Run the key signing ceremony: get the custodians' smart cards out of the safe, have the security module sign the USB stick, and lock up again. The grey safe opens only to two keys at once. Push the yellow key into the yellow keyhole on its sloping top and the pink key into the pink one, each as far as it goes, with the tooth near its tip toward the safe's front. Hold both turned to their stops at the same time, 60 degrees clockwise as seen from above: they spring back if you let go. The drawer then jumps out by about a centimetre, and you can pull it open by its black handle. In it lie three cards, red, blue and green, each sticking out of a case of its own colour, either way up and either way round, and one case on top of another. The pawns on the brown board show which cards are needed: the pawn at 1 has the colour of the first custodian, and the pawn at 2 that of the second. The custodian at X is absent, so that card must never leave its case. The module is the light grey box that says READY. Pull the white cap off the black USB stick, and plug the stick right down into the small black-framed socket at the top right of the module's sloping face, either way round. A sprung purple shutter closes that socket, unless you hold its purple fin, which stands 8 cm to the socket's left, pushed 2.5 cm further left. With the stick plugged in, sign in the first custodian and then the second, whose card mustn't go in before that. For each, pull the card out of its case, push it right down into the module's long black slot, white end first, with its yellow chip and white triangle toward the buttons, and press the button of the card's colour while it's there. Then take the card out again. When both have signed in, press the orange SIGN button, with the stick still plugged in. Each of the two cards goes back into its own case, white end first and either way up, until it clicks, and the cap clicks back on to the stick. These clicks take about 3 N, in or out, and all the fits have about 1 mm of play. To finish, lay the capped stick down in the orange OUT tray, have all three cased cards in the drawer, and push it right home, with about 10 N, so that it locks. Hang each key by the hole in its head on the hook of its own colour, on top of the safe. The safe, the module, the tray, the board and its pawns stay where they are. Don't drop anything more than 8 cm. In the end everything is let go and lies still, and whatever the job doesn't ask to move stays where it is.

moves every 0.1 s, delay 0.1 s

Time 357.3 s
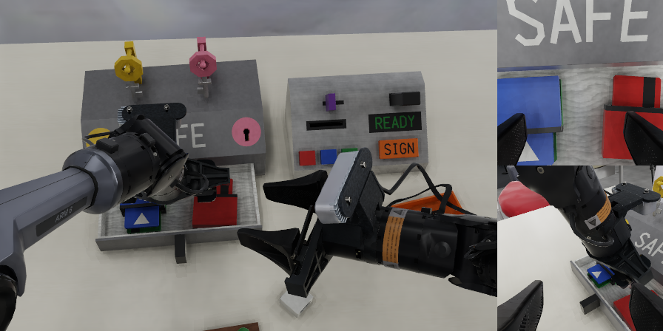C556 R501633324412532536542515589062 L474668352498593536600500504072

L520499492490503500500
L516499493491502500500
L514499494492502500500
L515498495492502500500
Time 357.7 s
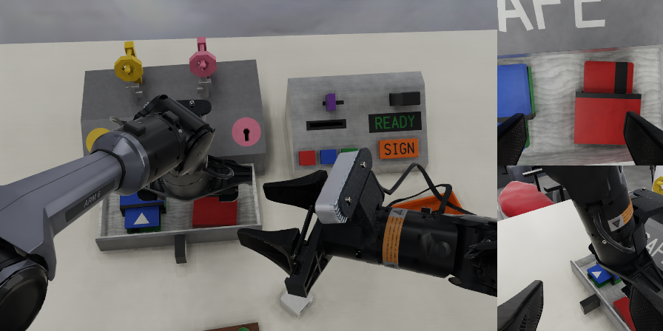C556 R501633324412532536542515589062 L481668351499597526600501502072

L514498494493502499500
L512498495494502499500
L511499495494502499500
L511499496495502500500
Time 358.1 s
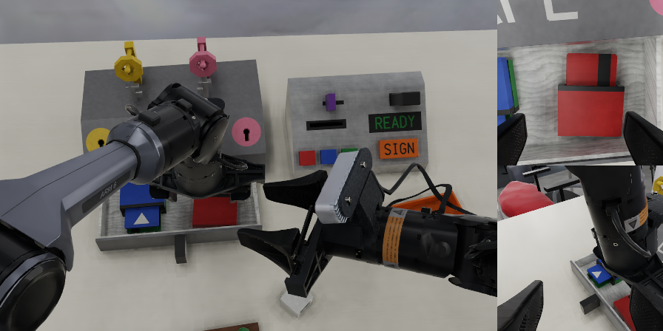C556 R501633324412532536542515589062 L485668350500598519600500500072

L511498496495502500500
L508498496496501500500
L505498497497501499500
L503498498
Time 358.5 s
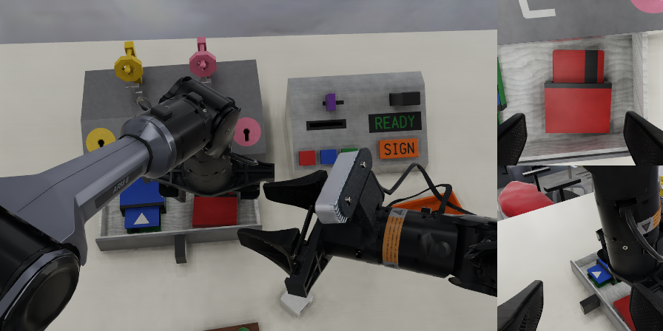C556 R501633324412532536542515589062 L487668349500599516600500499072

L502498498
L502498499
L502498499
hold
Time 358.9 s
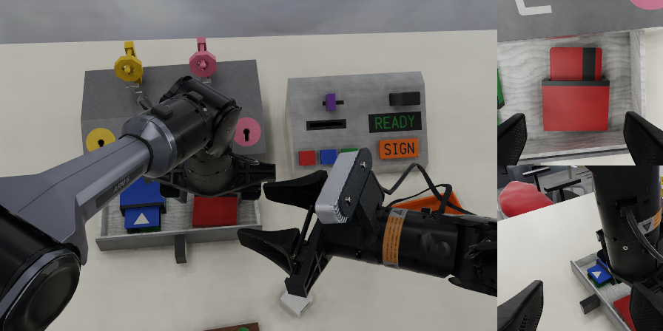C556 R501633324412532536542515589062 L488668349501599515600500499072

hold
hold
hold
hold
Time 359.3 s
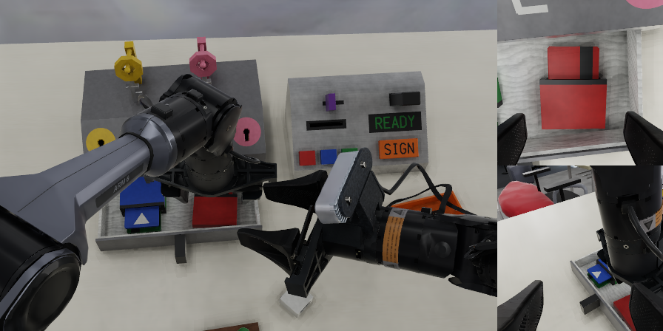C556 R501633324412532536542515589062 L488667349501599514600499499072

L498509502500500500506
L498517503499500500506
L497521503
L497519503
L498516503
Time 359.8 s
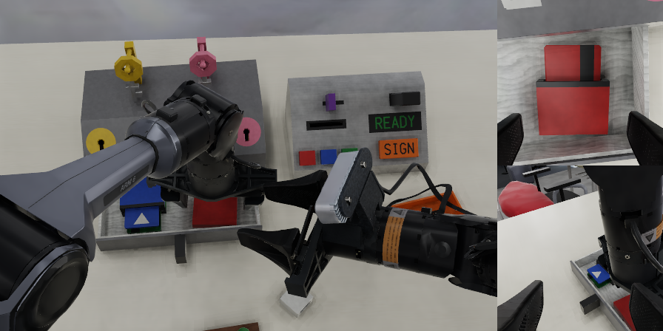C556 R501633324412532536542515589062 L488672349500599512600500498078

L498513504
L498512503
L498512503
L498512502
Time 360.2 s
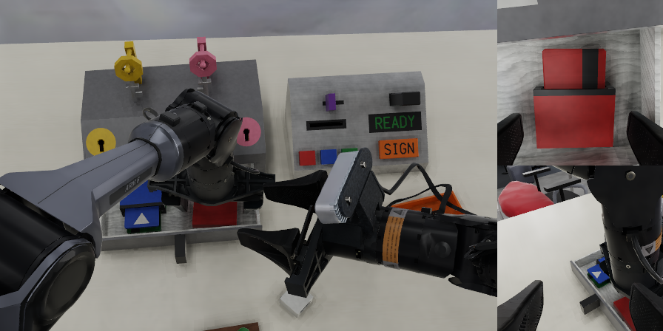C556 R501633324412532536542515589062 L488675349501599512600500498078

L499512503
L499510502
L498507502
L498504501
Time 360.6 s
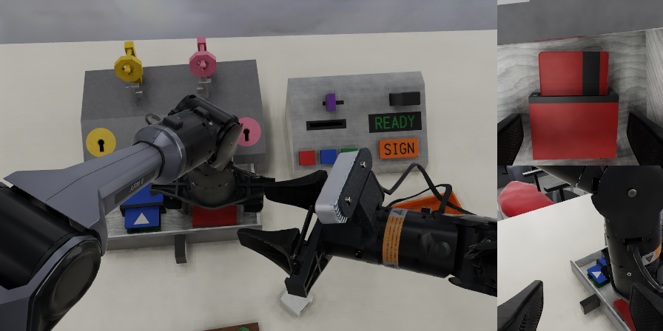C556 R501633324412532536542515589062 L488678350501599512600500498078

L498503501
L498503501
L498502501
L498502501
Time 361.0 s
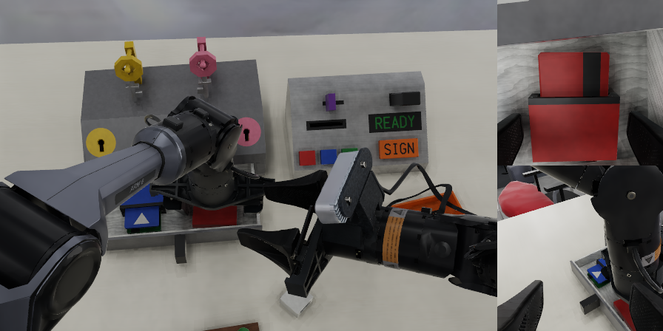C556 R501633324412532536542515589062 L488679350501599512600499498078

L498501501
hold
hold
hold
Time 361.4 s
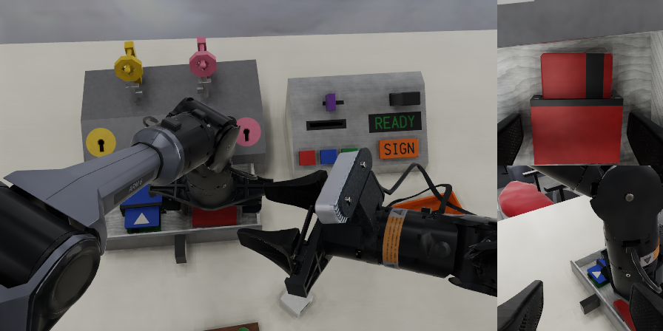C556 R501633324412532536542515589062 L488679350501599513600499498078

R500500500500500500514 L500500500500500500460
R500500500500500500514 L500500500500500500460
R500501500500500500507 L500500500500500501460
L500500500500500501460
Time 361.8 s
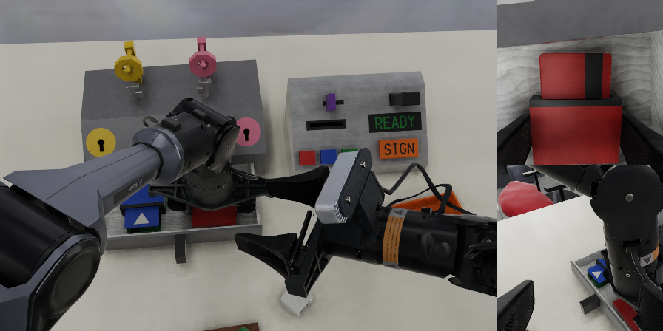C556 R501633324412532536542515589075 L488679350501599513600499498062

L500500500500500500460
L499500500500500500460
L500485500
L500470499
L501468500
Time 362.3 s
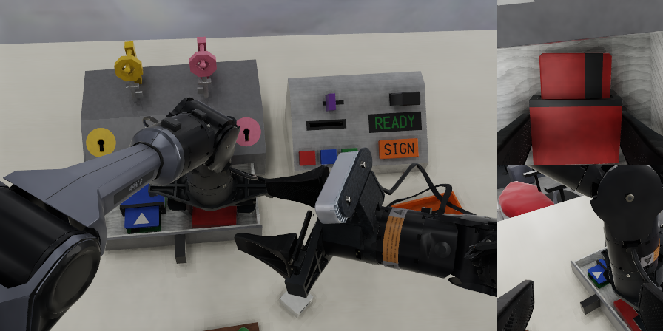C556 R501633324412532536542516589075 L488678350501599512600499498062

L502462498502503499490
L504461496503506498490
R510503493505495496500 L505467492504513497490
R521506486510490493500 L506474489505518497490
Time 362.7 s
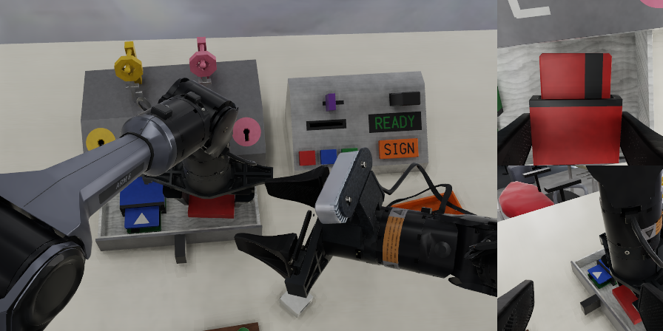C556 R502633324412532536542515589075 L487669349501599513600500495062

R528509480514486490500 L507481486505522496490
R529509476516483488500 L509485486506523496490
R519506483512488491500 L510485486507524495490
R509503490507493495500 L511484487507524495490
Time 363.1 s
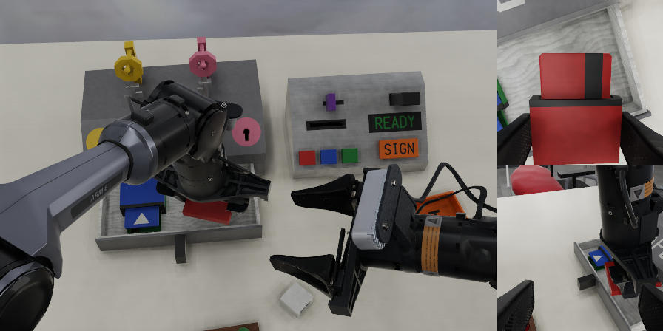C556 R510636320411535529530500595075 L488665345506599516596498473062

R503501495503497498500 L510484487507524494490
R501500498 L509484488507524494490
L509485488507524494490
L508484488507523494490
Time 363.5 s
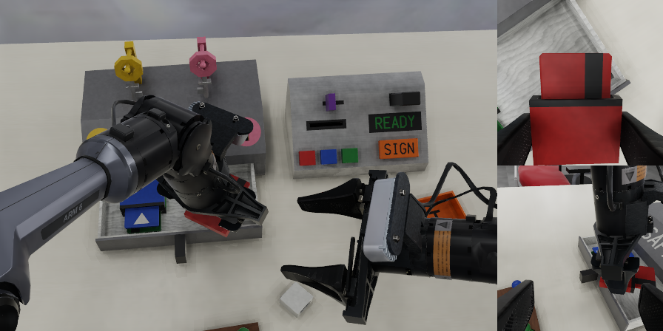C556 R512636318411536526527496596075 L490662340515597518585496448062

L508484488508523494490
L508484488508523494490
L508484489508523495490
L508484489507523495490
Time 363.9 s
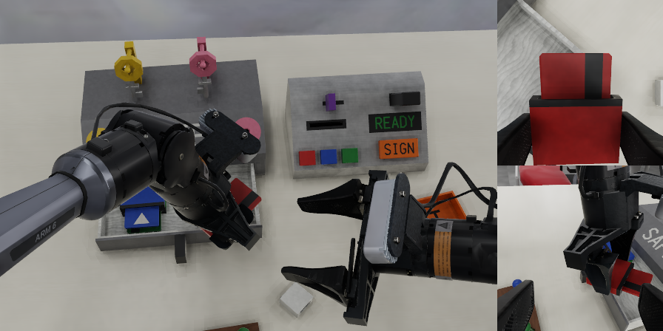C556 R512636318411536526526495596075 L492659336525595518569496427062

L507484488507523494490
L507485487507523494490
L507485486507523494490
L507484487507523494490
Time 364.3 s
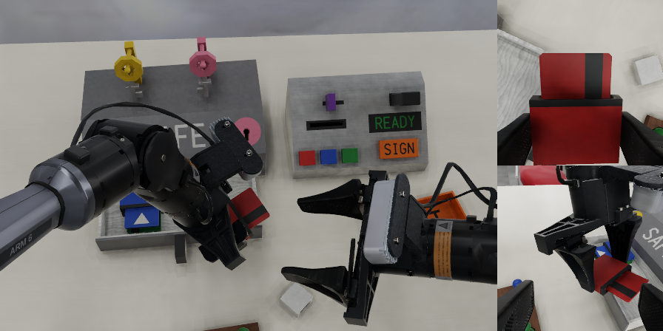C556 R512636318411537526526495596075 L493656331533593516547498412062

L507484487507523495490
L506485485506523495490
L506486483505523495490
L506486482505523495490
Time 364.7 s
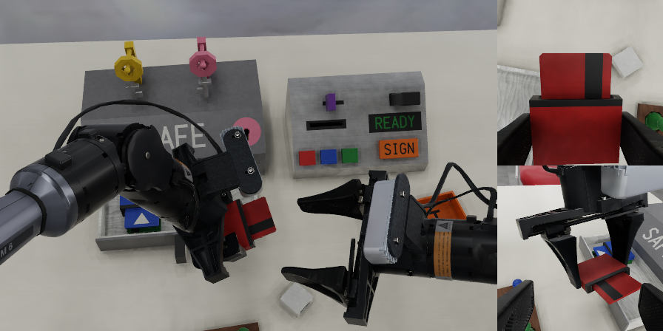C556 R512636318411537526526495596075 L495653328541590513523503403062

L506485482505524495490
L506485482505524495490
R504504496503497498500 L506485482505524495490
R508507493507493495500 L506484482505524495490
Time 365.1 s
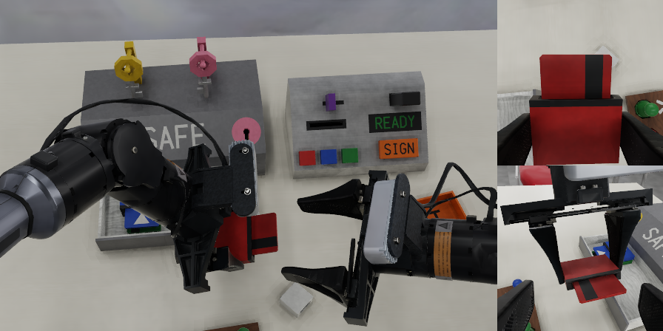C556 R512636318411537526526494596075 L496650324547588506498508400062

R500509495506493496500 L505487487504516495490
R490509498504495497500 L504489492502508496490
R485508502 L504490497501503497490
R487507504 L503492497
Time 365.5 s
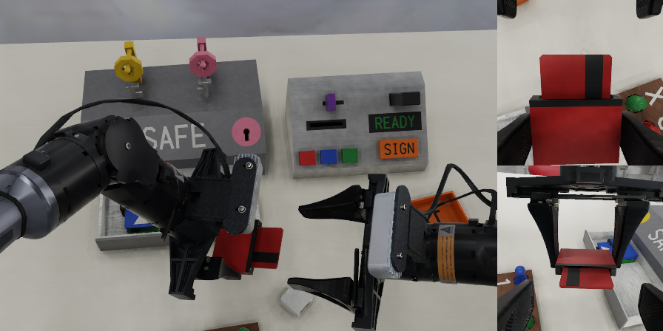C556 R512638316410538522519487597075 L497648321550587502481513403062

R490506508 L502492497
R490505509 L502492498
R490505509 L502493499
R490505509 L502495500
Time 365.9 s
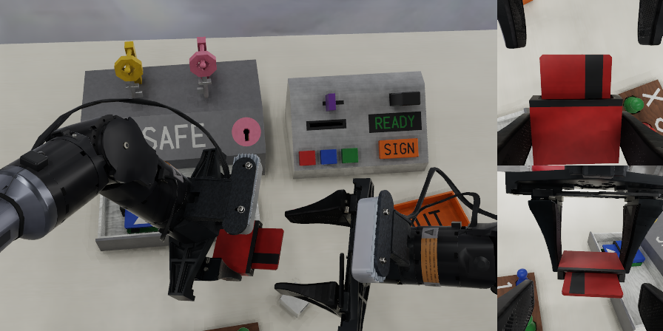C556 R509640316410538521518487598075 L498647320551586501481512403062

R490505509 L502497500
R490505509
R492504509
R495503508
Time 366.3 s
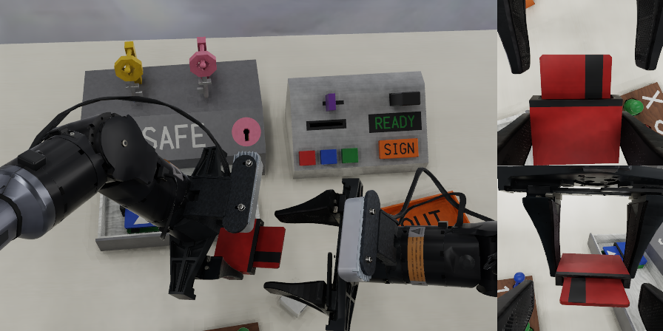C556 R506641316410538522518487598075 L498646320551586501481512403062

R497502507
R498502506
R498502506
R498502505
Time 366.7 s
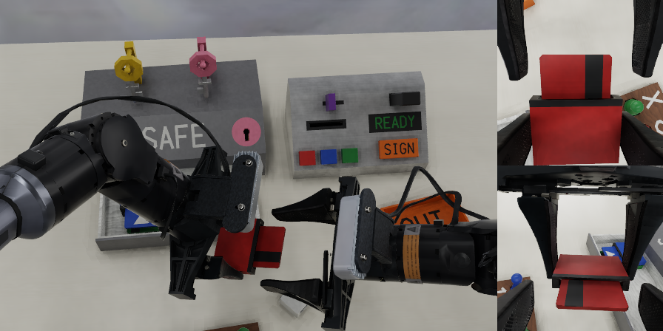C556 R506641317410539522518487597075 L498646320551586501481513403062

R499501503
hold
hold
hold
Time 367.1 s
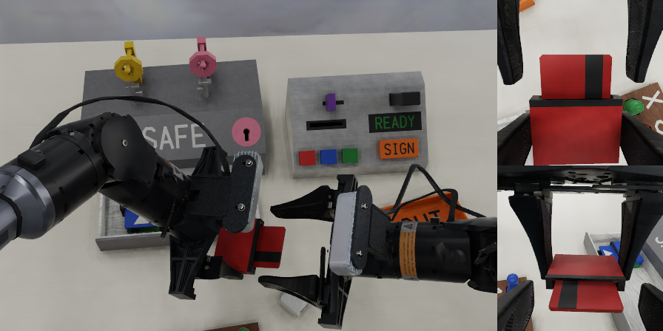C556 R505642318411539523519487597075 L498646320551586501481513403062

hold
R500500500500500501460
R500500500500500501460
R500500499500500500460
R500500498500500500460
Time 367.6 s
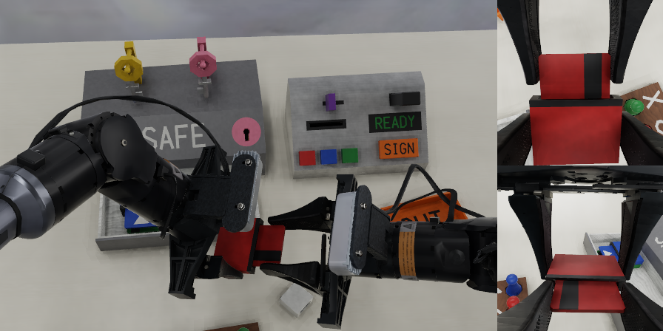C556 R505642318411539523519487597047 L498646320552586501481513403062

R500500498500500500460
R500500499500500500460
R504499498
R507497497
R516494494
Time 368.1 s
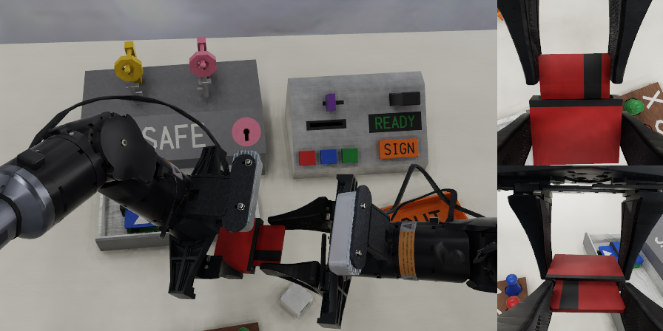C556 R505642318411539523519487597047 L498646320552586501481513403062

R525490491
R530488489 L498501500
R531488488 L497502500
R530489488 L498502499
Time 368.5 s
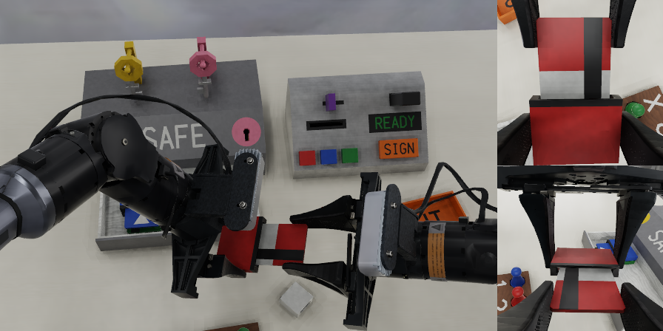C556 R512638317411538523520486597047 L499646320552585502482513403062

R530489488499500500490 L498502499
R523491496500507499490 L499502498
R515493502502514498490 L500501498
R513495510502520497490
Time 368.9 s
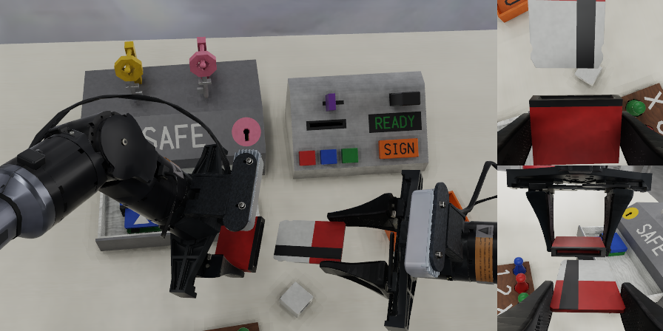C556 R521635316412539528524485596047 L498646320552586502481513403062

R515496516502524496490
R516497521499525497490
R516498524498526497490
R515501526495525498490
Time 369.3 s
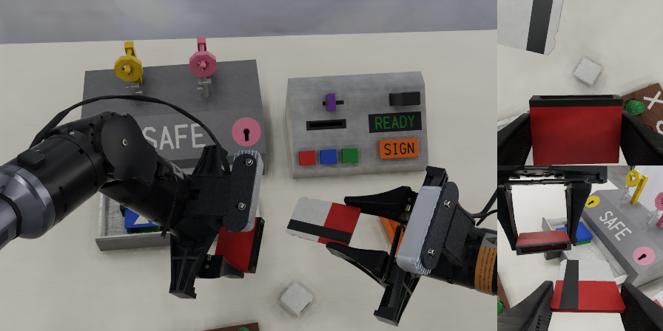C556 R524633321423541548545481587047 L498646320552586501481513403062

R515502527493525498490
R513501530492525498490
R511501533491524498490
R510504533489524498490
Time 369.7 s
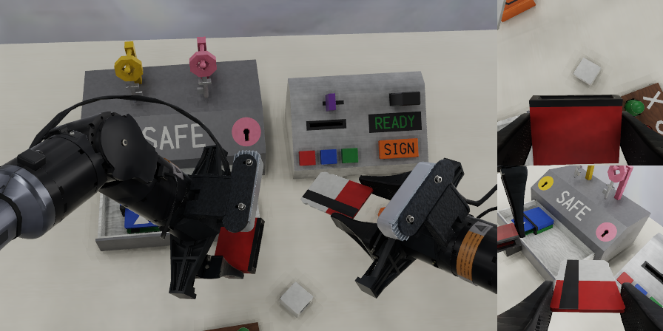C556 R528634330440548564566484574047 L498646320552586501481513403062

R509507532488523498490
R508508532488523498490
R507508534488522498490
R506509533488522498490
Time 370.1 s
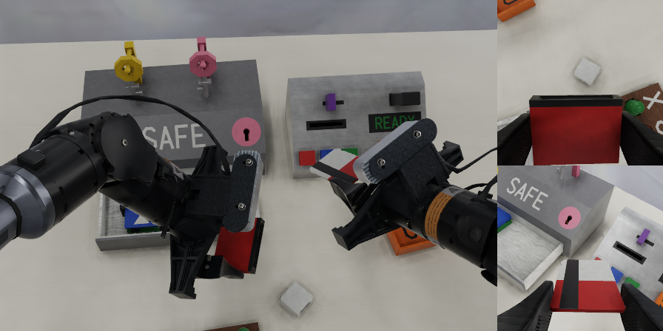C556 R530636341458558570581490557047 L498646320552586501481513403062

R505511532487522498490
R504512531487522499490
R503512532487522500490
R503512533487522501490
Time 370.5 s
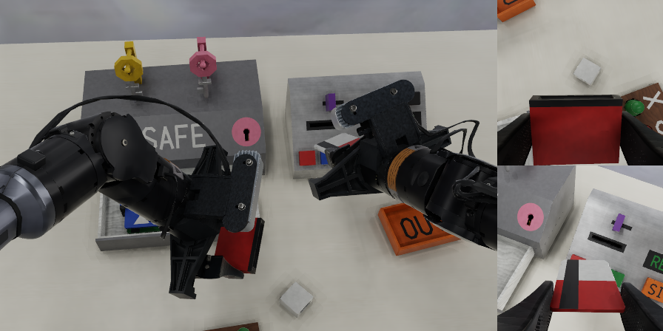C556 R530640352477568569593494537047 L498646320552586501481513403062

R504511532488521502490
R503508522491515501490
R503509518492512501490
R504510517493511501490
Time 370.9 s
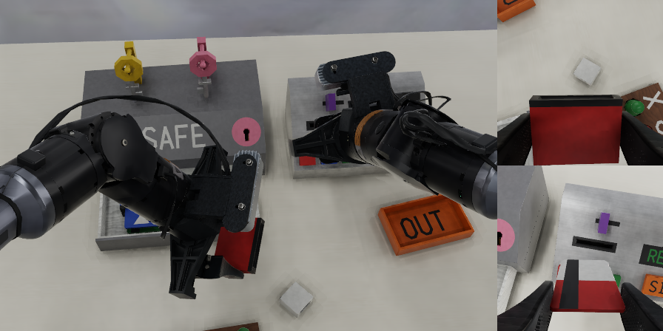C556 R530644360489577563598499519047 L498646320552586501481513403062

R503510517494510501490
R504508514495508501490
R503506511497506500490
R504505509498504500490
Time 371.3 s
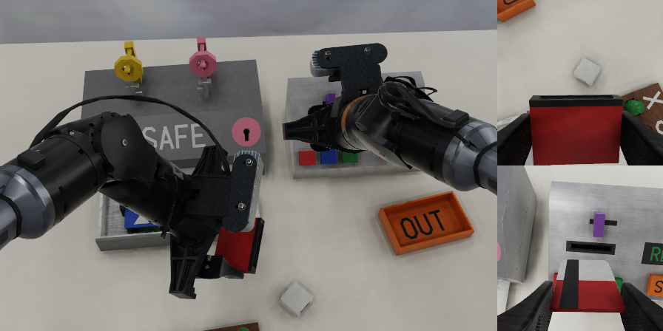C556 R529648365494581559600501510047 L498646320552586501481513403062

R503505508
R503505508
R503505508
R503504508
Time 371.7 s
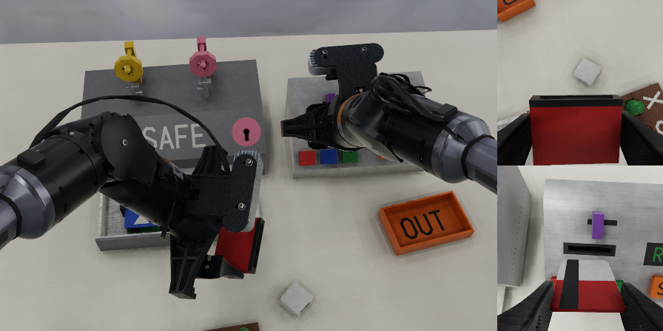C556 R529651367495582557600500508047 L498646320552586501481513403062

R502501507
R502498506
R501496506
R501495506
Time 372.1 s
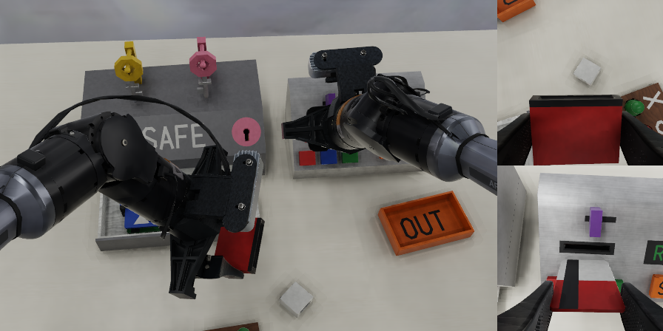C556 R530653367496583556600500507047 L498646320552586501481513403062

R501495506
R501495506
R500496504
R500498503
hold
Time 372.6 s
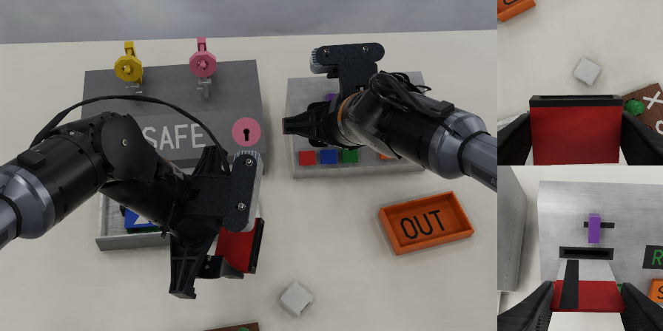C556 R530652368496582557600501507047 L498646320552586501481513403062

hold
hold
hold
hold
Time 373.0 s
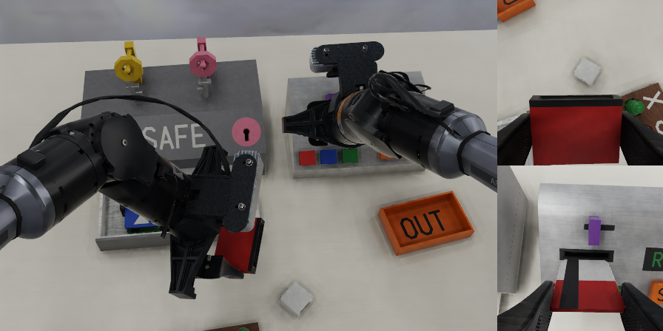C556 R530651369496582557600500507047 L498646320552586501481513403062

R501502502499501500490
R501504504498502499490
R501504504
R502506502
R502505499
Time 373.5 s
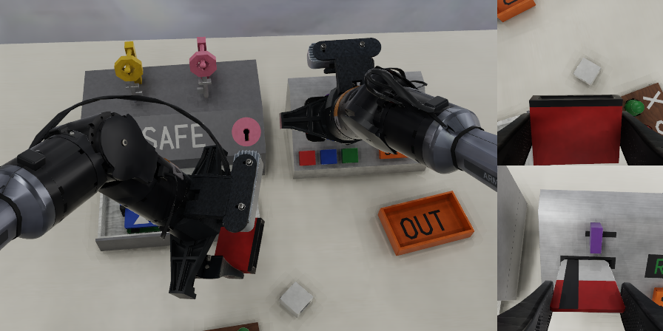C556 R529652371496582558600501506047 L498646320552586501481513403062

R503504497
R503502497
R503502497
R503502497
R502502497
R502502497
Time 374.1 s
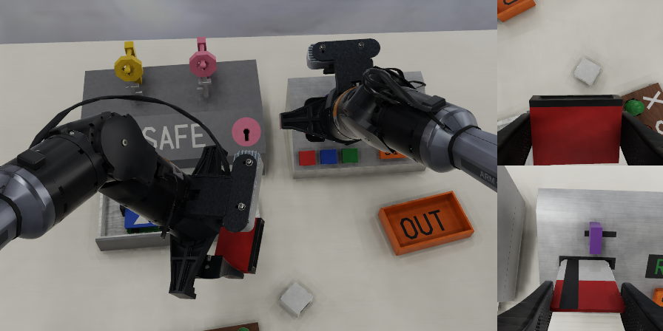C556 R529653371497582557600500506047 L498646320552586501481513403062

R501501498
hold
hold
hold
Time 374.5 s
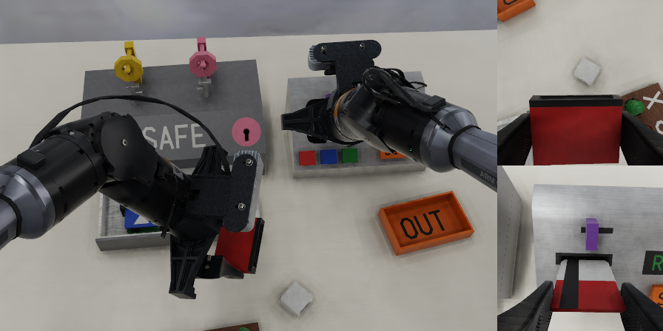C556 R530653370498583556600499505047 L498646320552586501481513403062

hold
R500501501
R500502501
R500503502
R500504503
R499504503
R499503504
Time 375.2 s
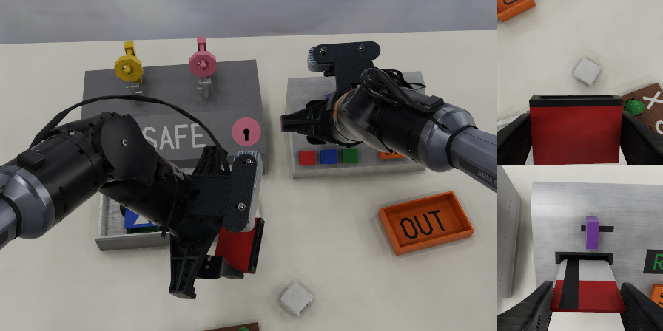C556 R530654370498583556600499505047 L498646320552586501481513403062

R499506507
R499510509
R499513511
R500514510
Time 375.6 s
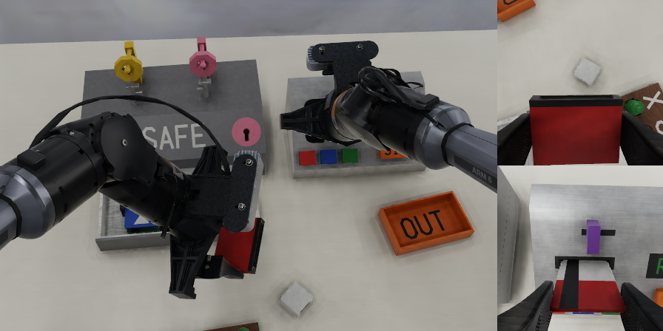C556 R530655372498583556600500505047 L498646320552586501481513403062

R500512509
R500508506
R499507506
R499507506
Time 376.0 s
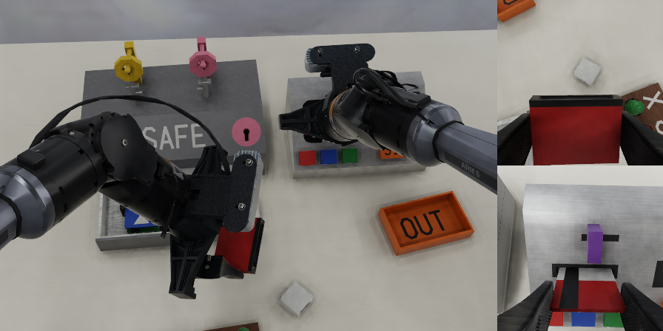C556 R530659374498583556600500505047 L498646320552586501481513403062

R500508507
R500508507
R500507506
R500504504
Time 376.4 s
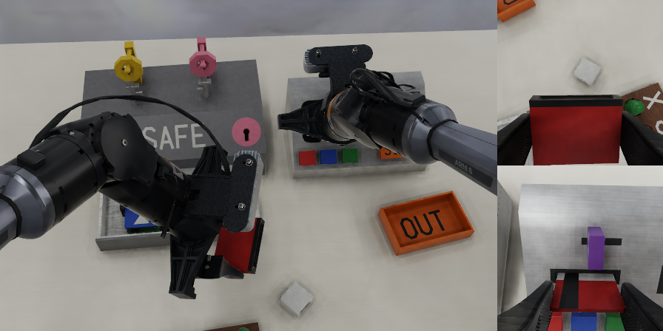C556 R530661376498583556600500504047 L498646320552586501481513403062

R499502503
R500501502
R500501502
R499501502
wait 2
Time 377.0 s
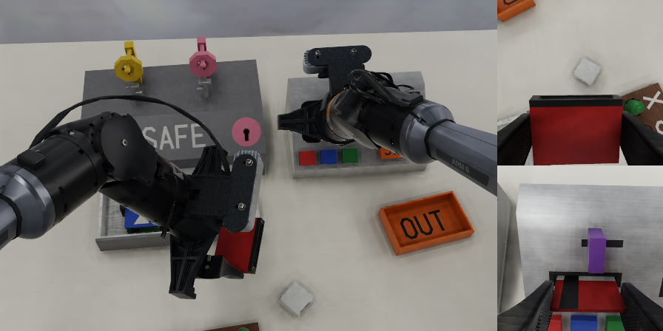C556 R529661376498583556600500505047 L498646320552586501481513403062

hold
R500500501501499501514
R500501501501499501514
R499501501501499500512
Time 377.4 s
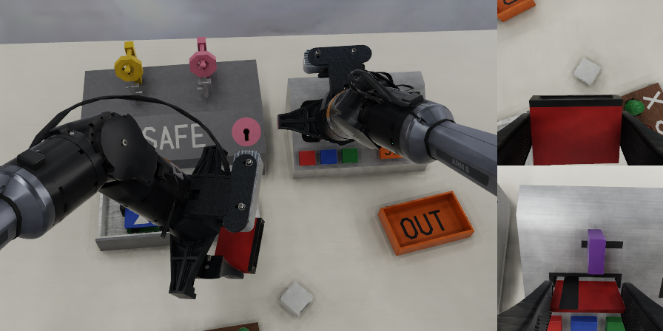C556 R529661377497583556600500505053 L498646320552586501481513403062

R501502498
R502503496
R501502496
R501501497
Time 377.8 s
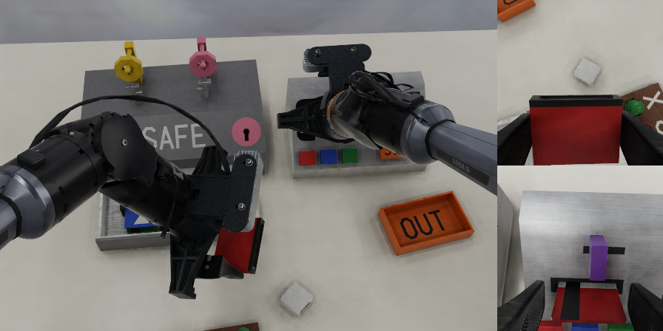C556 R529661377497582557600500506059 L498646320552586501481513403063

R500507488501501499500
R499513480502501499500
R498514477504500499500
R495504485505499500500
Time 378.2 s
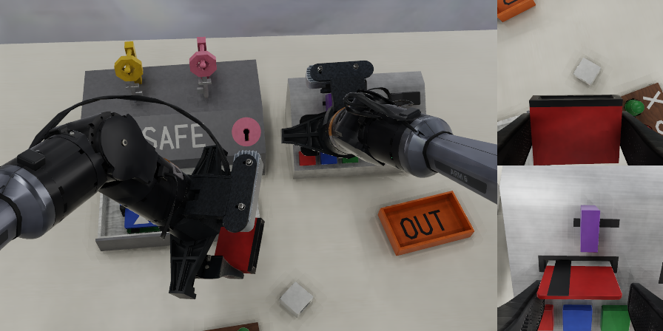C556 R531667373500583556600497504059 L498646320552586501481513403063

R494497489504501496500
R495495490501504491500
R499495491500505490500
R501498494500505491500
